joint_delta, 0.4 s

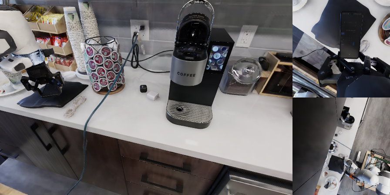R joints 60 2 -58 -154 24 162 123, 441 8 91, 12 11 -99, 60 -80 -1, 77. Camera 64 -572 472, 76 24 -60, 31 -95 0

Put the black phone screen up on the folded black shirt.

R569582560528599543755460
